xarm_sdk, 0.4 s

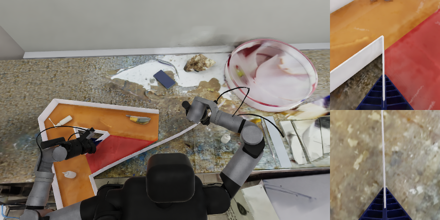R 435 -267 33, 25 -36 -90, -81 -58 1, 2. L 333 352 27, 46 -54 -71, -76 -65 0, 3. Camera 9 -2 1078, 43 -3 -90, -5 -100 1
right.set_servo_cartesian([435.1, -267.2, 32.9, 179.3, -26.1, -54.2])
right.set_gripper_position(18)
left.set_servo_cartesian([333.5, 352.4, 26.8, 179.8, -45.1, -49.6])
left.set_gripper_position(24)

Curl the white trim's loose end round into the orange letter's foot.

right.set_servo_cartesian([427.3, -250.1, 48.4, 180.2, -26.2, -36.7])
right.set_gripper_position(0)
left.set_gripper_position(0)
